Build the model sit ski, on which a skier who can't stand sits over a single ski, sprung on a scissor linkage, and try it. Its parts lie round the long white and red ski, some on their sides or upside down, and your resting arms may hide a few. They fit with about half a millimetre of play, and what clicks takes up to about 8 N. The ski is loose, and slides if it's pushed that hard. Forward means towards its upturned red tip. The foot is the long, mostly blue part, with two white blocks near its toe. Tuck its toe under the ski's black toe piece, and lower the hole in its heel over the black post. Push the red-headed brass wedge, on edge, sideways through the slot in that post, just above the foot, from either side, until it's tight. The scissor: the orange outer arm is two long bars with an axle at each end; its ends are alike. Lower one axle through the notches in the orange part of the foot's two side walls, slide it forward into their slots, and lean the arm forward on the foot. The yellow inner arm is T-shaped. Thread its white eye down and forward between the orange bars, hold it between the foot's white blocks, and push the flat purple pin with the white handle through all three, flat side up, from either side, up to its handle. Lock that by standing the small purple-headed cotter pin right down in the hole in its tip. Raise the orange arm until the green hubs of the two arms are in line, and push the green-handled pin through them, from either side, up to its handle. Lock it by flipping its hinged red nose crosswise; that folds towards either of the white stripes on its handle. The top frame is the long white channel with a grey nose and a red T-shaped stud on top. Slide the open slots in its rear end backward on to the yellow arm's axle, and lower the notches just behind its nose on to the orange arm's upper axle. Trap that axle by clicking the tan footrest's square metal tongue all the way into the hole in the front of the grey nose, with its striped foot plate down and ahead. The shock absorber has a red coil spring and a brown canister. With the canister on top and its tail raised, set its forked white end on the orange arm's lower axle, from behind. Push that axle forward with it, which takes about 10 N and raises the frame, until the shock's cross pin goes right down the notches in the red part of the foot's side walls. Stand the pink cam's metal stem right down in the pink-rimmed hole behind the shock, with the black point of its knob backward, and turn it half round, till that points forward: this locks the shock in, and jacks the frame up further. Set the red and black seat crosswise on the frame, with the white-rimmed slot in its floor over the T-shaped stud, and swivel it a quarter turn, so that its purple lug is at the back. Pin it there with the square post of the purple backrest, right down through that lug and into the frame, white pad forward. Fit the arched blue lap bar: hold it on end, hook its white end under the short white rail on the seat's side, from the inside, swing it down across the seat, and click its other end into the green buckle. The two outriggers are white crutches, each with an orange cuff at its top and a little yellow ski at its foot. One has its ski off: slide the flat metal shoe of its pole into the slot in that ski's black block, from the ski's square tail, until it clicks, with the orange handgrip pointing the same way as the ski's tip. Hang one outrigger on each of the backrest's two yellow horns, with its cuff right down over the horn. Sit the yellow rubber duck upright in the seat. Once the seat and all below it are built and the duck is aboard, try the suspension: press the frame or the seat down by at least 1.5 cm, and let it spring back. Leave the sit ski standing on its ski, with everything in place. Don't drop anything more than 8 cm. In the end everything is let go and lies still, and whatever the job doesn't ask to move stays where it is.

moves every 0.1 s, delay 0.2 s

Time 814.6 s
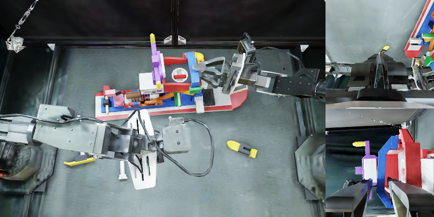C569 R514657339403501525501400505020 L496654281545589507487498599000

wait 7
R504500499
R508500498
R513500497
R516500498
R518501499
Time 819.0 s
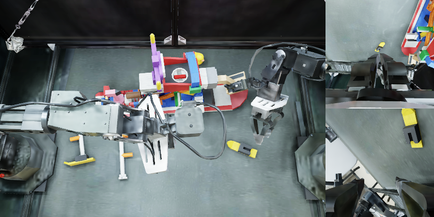C569 R561680295490570429435442452044 L502652291544589508487498599000

R508506501503491489500 L517492542
R506505502503494492500 L512494532
R506505501503494492500 L509494532
R506505502504494490500 L510493536500499499500
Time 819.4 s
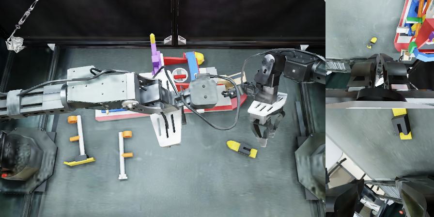C569 R564682295506573432435451442044 L508650303544589508486498599000

R507506502504492489500 L511492542
R505505502503494492500 L507493534
R505505502503494492500 L505494535
R505504503504493491500 L505493536
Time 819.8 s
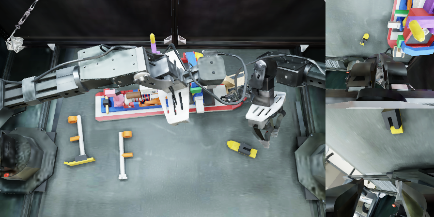C569 R567683295520574436436460434044 L511648314544589508486498599000

R505504503505492490500 L504494542501499499500
R504504502504494492500 L502495535
R504504503505494492500 L501494530
R504504504506494491500 L501495525
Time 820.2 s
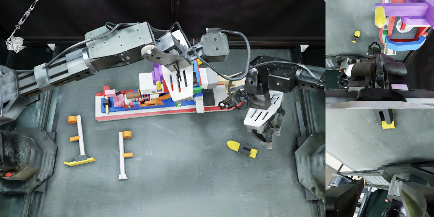C569 R569684295533574442439469427044 L513648326544589509486497599000

R504504504506493491500 L501496523
R503503503504494492500 L500497521
R503503505505494492500 L499500516500500499500
R503502505506493492500 L499503512
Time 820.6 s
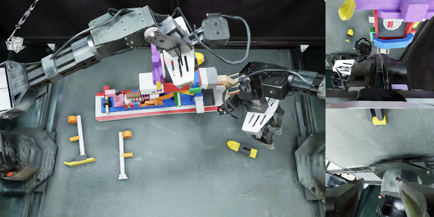C569 R571685296544574449444479420044 L514647332544589509486497599000

R502502505507493492500 L499503510
R501502504506494493500 L499506508
R501502506508493492500 L497509506
R502502508509491490500 L497510505
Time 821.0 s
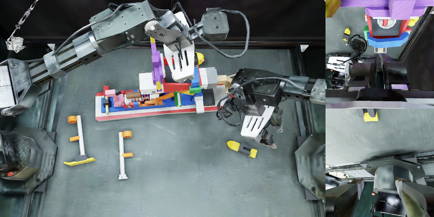C569 R573685297555573459450489414044 L515648335546589509487497599000

R501501507509492491500 L497509504
R499501505506495495500 L497504504
R499501503503499498500 L496501504
R499501502 L496499504
